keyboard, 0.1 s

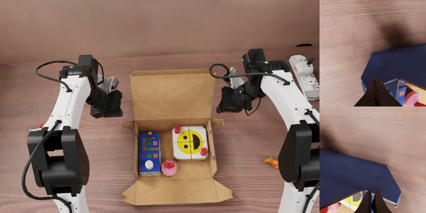R 189 775 420, -47 88 4, 88 46 6, 0. L -144 783 411, 42 91 4, 91 -42 3, 0. Camera 898, -1 87 49, 100 1 0

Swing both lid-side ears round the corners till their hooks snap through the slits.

R> d4 r2 w2 e1 l1 L> d1
